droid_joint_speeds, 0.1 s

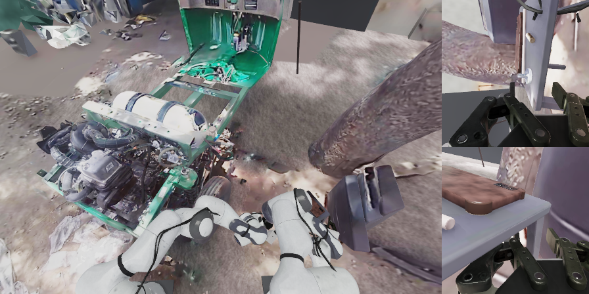R joints 4 97 -30 -113 -156 89 33, 404 -693 152, 87 -46 -17, -45 -89 12, 45. L joints -31 92 -35 -69 -151 130 111, 415 -409 223, 47 -88 -12, -6 10 -99, 58. Camera -40 -45 1427, 64 0 -76, -3 -100 -3

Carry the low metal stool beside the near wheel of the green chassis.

[0.00, 0.00, 0.00, 0.00, 0.00, 0.00, 0.00, 0.49, -0.06, 0.05, 0.00, 0.16, 0.01, 0.10, -0.05, 0.35]
